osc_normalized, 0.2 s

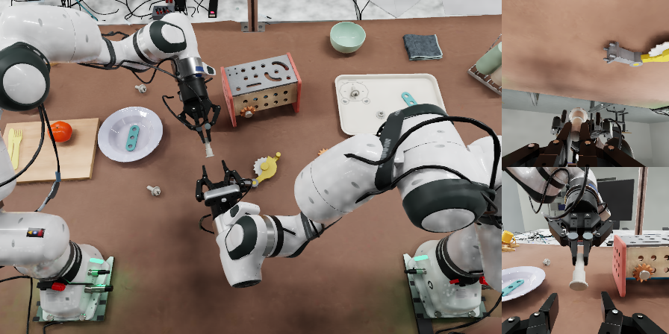R 253 120 152, 95 27 -17, 27 -96 1, 52. L 333 144 181, -84 -23 -49, 29 -96 -4, 12. Camera -188 -2 1049, 44 2 -90, -1 -100 -2

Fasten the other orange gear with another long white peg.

[0.058, 0.026, -0.006, 0.005, 0.003, -0.003, -0.16, 0.000, 0.000, 0.000, 0.000, 0.000, 0.000, 1.00]
